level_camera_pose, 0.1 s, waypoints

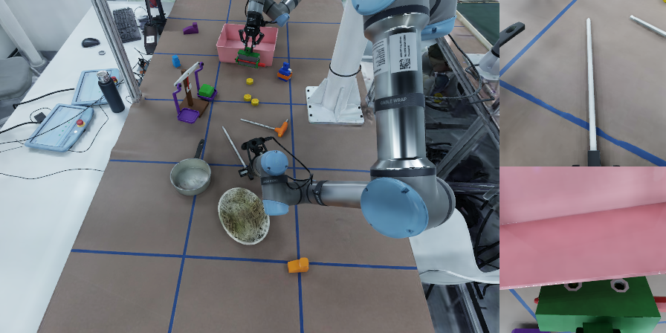R -5 882 1399, -18 78 -60, 95 -2 -31, 29. L 4 951 682, -23 83 51, 91 0 41, 32. Camera 1015, 0 81 59, 100 0 0
R499720600482578440595498469029 L501738420477583551591500541032

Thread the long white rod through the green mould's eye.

R499721600483578440595498470000 L500749424477583551591500542032
